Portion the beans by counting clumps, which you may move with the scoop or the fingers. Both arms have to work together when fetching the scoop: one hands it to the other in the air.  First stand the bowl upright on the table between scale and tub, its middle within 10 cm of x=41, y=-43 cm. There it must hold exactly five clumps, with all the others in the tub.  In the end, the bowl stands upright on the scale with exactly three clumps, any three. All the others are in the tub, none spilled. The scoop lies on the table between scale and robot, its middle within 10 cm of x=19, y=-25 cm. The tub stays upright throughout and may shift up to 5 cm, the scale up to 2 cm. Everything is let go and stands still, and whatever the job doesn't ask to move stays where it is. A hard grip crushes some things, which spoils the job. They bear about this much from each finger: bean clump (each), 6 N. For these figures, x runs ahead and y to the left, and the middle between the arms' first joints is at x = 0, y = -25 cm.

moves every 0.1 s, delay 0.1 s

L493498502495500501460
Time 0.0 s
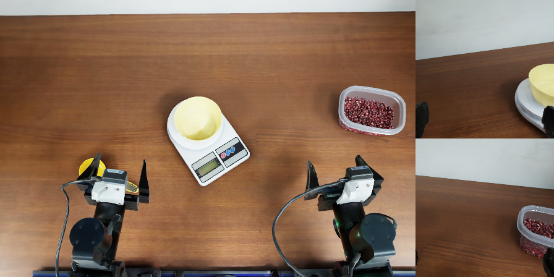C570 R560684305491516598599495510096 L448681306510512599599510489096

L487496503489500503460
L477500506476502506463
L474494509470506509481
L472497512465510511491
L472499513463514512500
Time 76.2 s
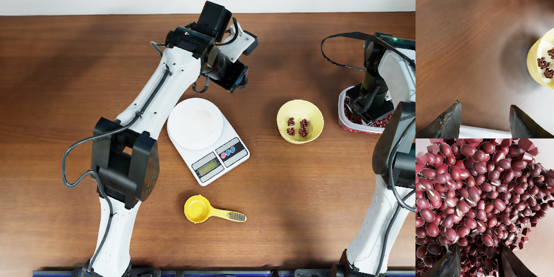C570 R593717340514597480545475414027 L513693358549585518570473434042

hold
hold
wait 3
R501499501
R503499503502500500500
R504500504
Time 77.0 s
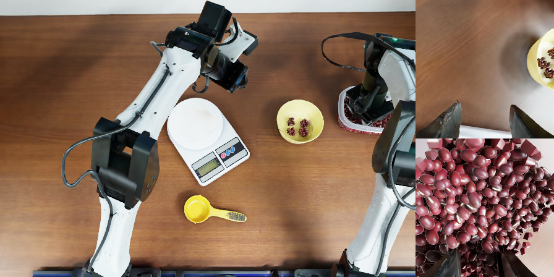C570 R594718340514597479544475414027 L513693358549585518570473434042

R504500505
R503500504
R502500504
R502500503
R502500503
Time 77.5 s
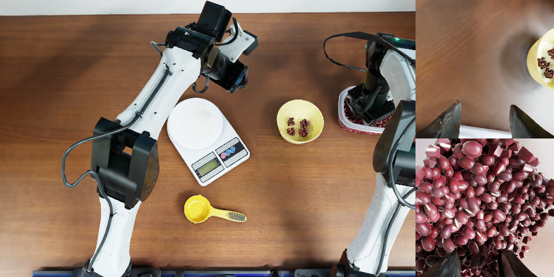C570 R594718340514597479544475414027 L513693358549585518570473434042

R502500503502499500492
R502500502502499500492
R502500501
R502499500
R502486502504500498500
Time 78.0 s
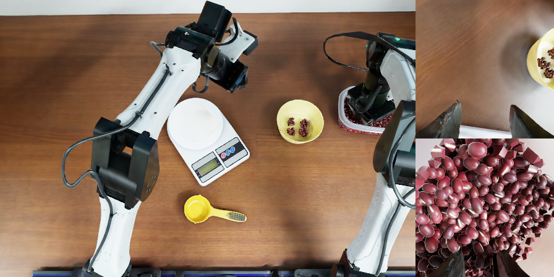C570 R594718341513597480545476414020 L513693358549585518570473434042

R503473503507500498500
R503464503508500497500
R502456503510500497500
R502443501512500496500
R499434499514500496500
R498448497510500497500
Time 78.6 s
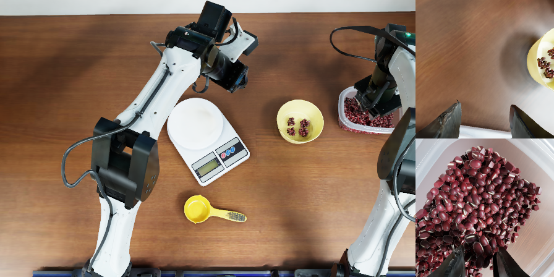C570 R596708343516598490544484411020 L513693358549585518570473434042

R497466495506500498500
R497484495
R497489495
R497489495
R497489495
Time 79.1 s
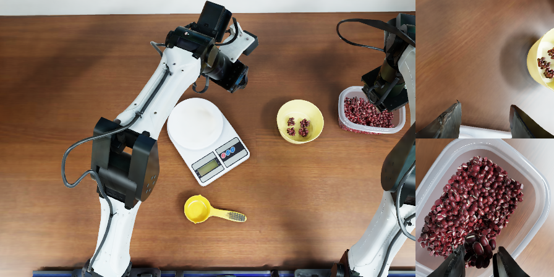C570 R596699343517598496543488411020 L513693358549585518570473434042

R497489497
R497491497
R497496498
R497500499
R498502499
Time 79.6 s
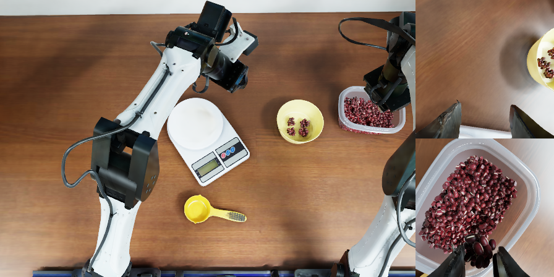C570 R596696342518598497543490410020 L513693358549585518570473434042

R499502500
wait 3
R489502502500499501500
R479503503501497501500
R461505504503497501500
R449505505505497502500
R438504508508498503500
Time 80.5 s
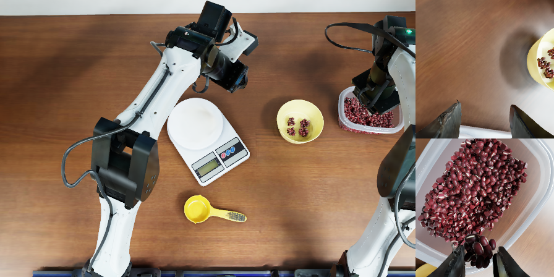C570 R588699341518598496546488412020 L513693358549585518570473434042

R431504508509500504500
R428508507509501504500
R427510506509501505500
R445528504505503504500
R463544501502505503500
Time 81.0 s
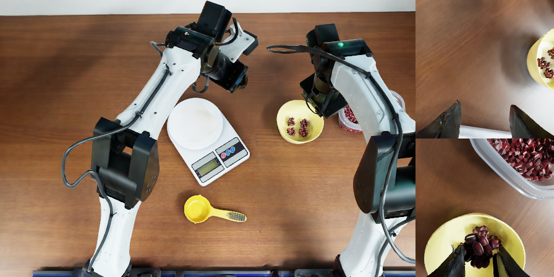C570 R559703344516598508552498415020 L513693358549585518570473434042

R482546500500506502500
R493546498499505502500
R498535499499503502500
R497525499
R497517500
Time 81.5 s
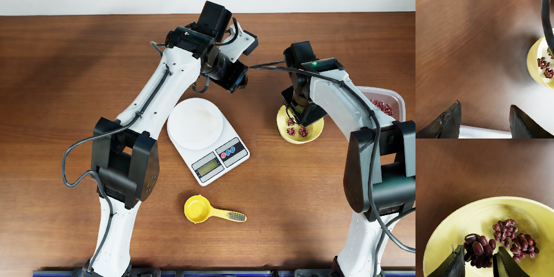C570 R553715345515598513548504412020 L513693358549585518570473434042

R497515500
R498514499
R498514499
R497514499
R497514499
R498511499
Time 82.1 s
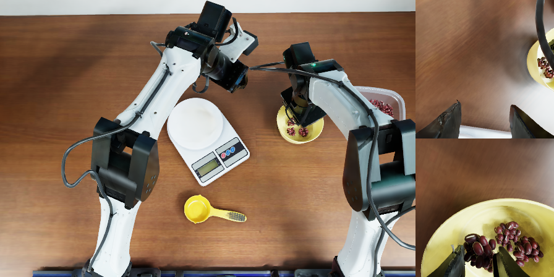C570 R553717345514598512547504412020 L513693358549585518570473434042

R498506499
R499502500
hold
hold
hold
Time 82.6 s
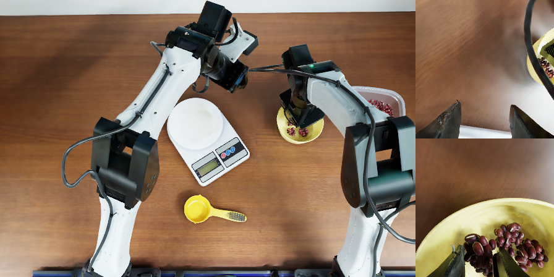C570 R552719345513599511547503412020 L513693358549585518570473434042

R500501500501500499506
R500502500501500499506
R500488502504500500500
R500473505507500501500
R498459511510500501500
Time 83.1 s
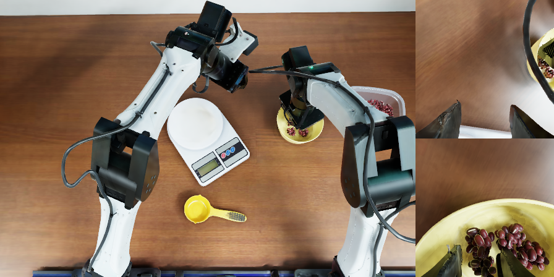C570 R552719344513599511547503412025 L513693358549585518570473434042

R497445517512500502500
R499439509508495506500
R501436501504490510500
R495440489499480517500
R491445484497473522500
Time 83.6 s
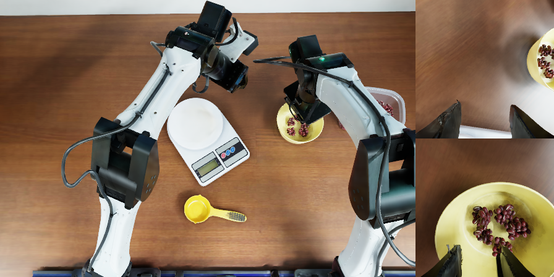C570 R552706343507599511551506414025 L513693358549585518570473434042

R484475481494473521514
R480502481492475518514
R483511488495483512506
R491515492496489507500
R496511495497494504500
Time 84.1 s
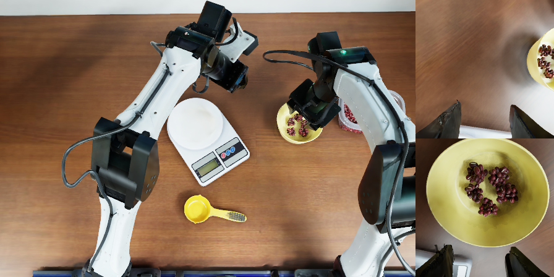C570 R548703335486599499568509428039 L513693358549585518570473434042

R498506500500496503500
R499502501501497502500
hold
hold
hold
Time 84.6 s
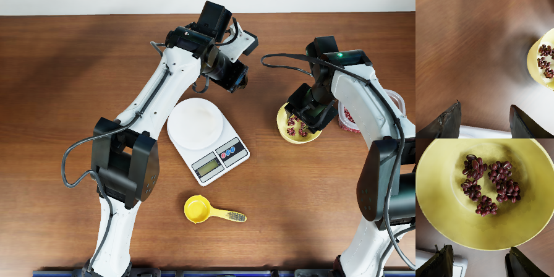C570 R547705335484599497570509429039 L513693358549585518570473434042

R500507503500498501492
R500514505499497501492
R500526504496498500500
R500533503495498500500
R500532501494499499500
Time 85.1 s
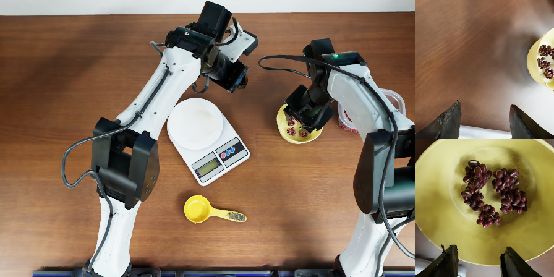C570 R547711336484599495572508431031 L513693358549585518570473434042

R501528498494499499500
R501520497495499499500
R501514498496499499500
R501508499
R501505500
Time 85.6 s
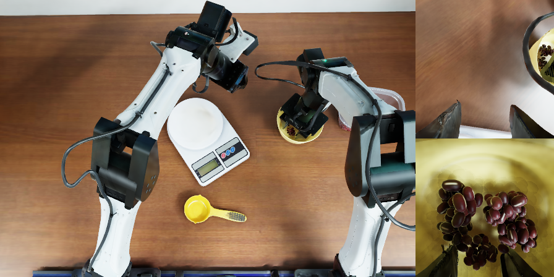C570 R547722335485598486572502431031 L513693358549585518570473434042

hold
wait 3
R501500502
R502500504501500500500
R502500504501500500493
R501500504501500500493
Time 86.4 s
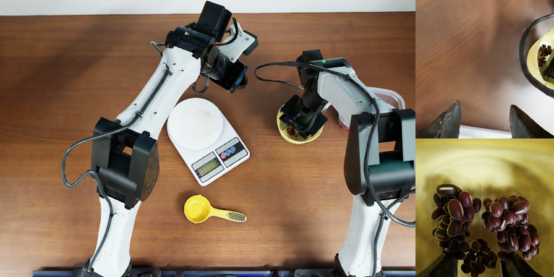C570 R547722335485598486573501432030 L513693358549585518570473434042

R502500503501501500491
R502500503501501500494
R503499502
R503499501
R503486504503501500500
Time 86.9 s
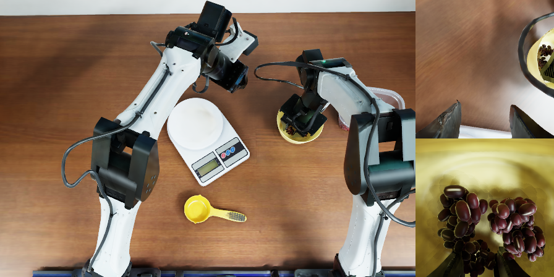C570 R547722335484598487573503432020 L513693358549585518570473434042

R502473506507501500500
R501463506509500500500
R500454506511500501500
R500438503514500501500
R500428501516500501500
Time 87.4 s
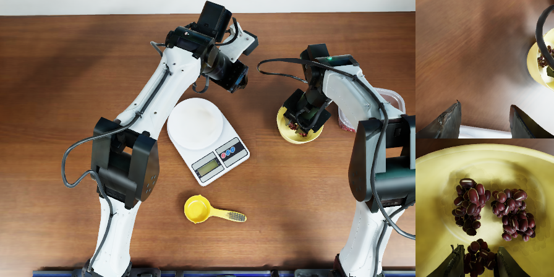C570 R547715337484598493572507431020 L513693358549585518570473434042

R500441499513500501500
R500460498509500501500
R500481498504500500500
R500488498
R500488498
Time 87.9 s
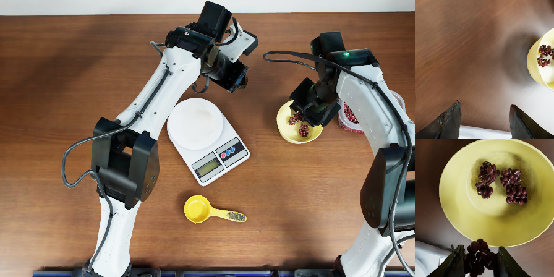C570 R548701337483598504572516433020 L513693358549585518570473434042

R500488498
R499488498
R499488499
R499490500
R499495500
hold
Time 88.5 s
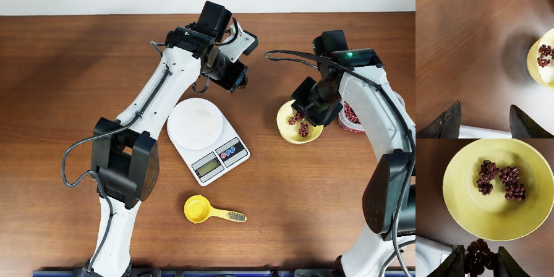C570 R548698336483598506572517433020 L513693358549585518570473434042

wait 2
R506500506
R513501513
R533497517500498500500
R550497519499497500500
R566499517498495500500
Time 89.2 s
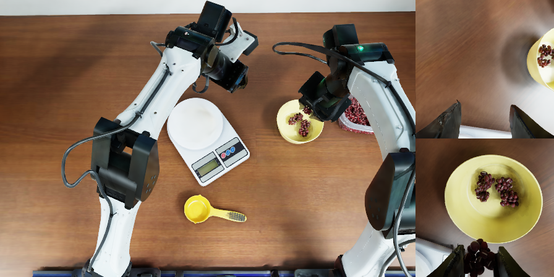C570 R554695339483598507571517432020 L513693358549585518570473434042

R571498519499493500500
R568506519499491500500
R564515518500490500500
R542539507498490501500
R524557497495492501500
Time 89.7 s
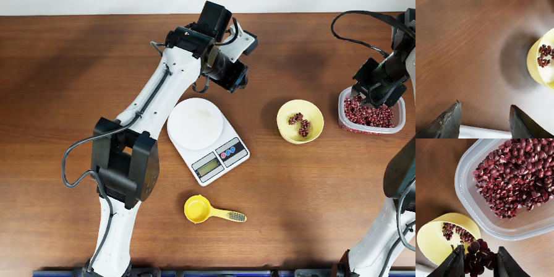C570 R583694344485599505573515433020 L513693358549585518570473434042

R508561494496493501500
R501559493496495502500
R501545494497497502500
R501533495497499502500
R501524495497499502500
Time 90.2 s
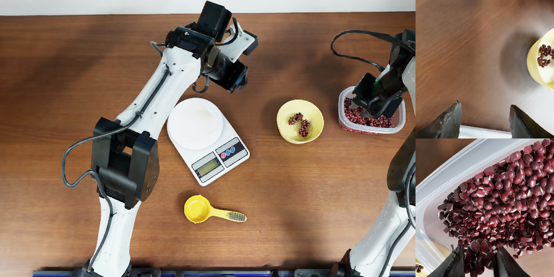C570 R587709345485599505577515437020 L513693358549585518570473434042

R501521496497499502500
R500519496496499502500
R500518496496500502500
R501518496496500502500
R501518496497500502500
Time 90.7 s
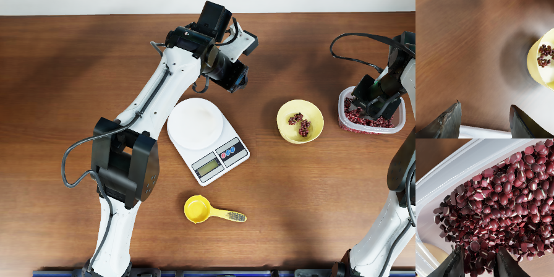C570 R587711344485599505577515438020 L513693358549585518570473434042

R501515496497500501500
R500508497
R500503499
hold
hold
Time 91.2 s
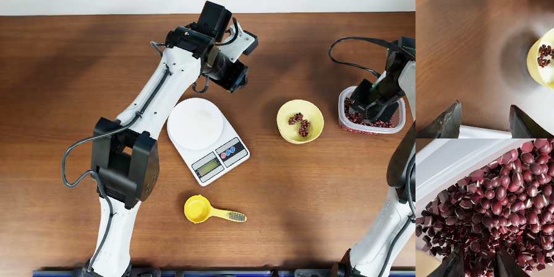C570 R587714343484599502577514437020 L513693358549585518570473434042

hold
R500501500500500500506
R500502500500500500506
R500489502503500499500
R500475503506500499500
R502461509509500498500
